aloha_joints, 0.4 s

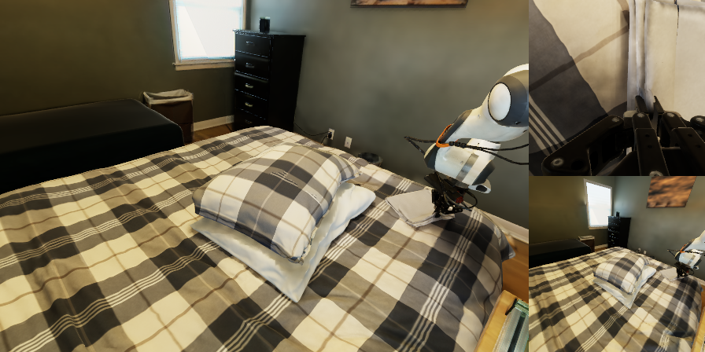R joints -38 52 -19 -100 39 152 30, 548 373 79, 5 12 -99, 39 91 13, 9. Camera -544 190 712, 57 64 -51, 77 -64 6
[-0.655, 0.901, -0.324, -1.750, 0.683, 2.654, 0.517, 0.10]

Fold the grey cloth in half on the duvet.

[-0.711, 0.865, -0.353, -1.736, 0.513, 2.535, 0.220, 0.00]
